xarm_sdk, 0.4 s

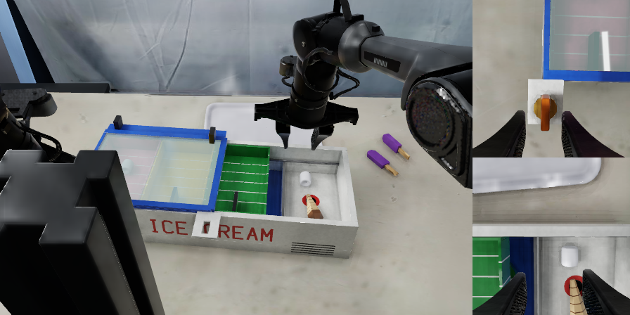R 413 -142 128, 23 1 -97, -3 -100 -1, 41. L 263 239 154, 30 -3 -95, -7 -100 1, 27. Camera -157 -48 592, 75 2 -66, 3 -100 0
right.set_servo_cartesian([413.4, -141.7, 127.8, -179.1, -13.0, -1.8])
right.set_gripper_position(351)
left.set_servo_cartesian([262.5, 238.6, 153.9, 179.6, -17.4, -4.0])
left.set_gripper_position(233)

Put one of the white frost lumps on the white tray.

right.set_servo_cartesian([409.3, -160.6, 115.8, -180.0, -9.9, -2.4])
right.set_gripper_position(348)
left.set_servo_cartesian([262.4, 238.4, 154.0, 179.7, -17.4, -4.0])
left.set_gripper_position(242)
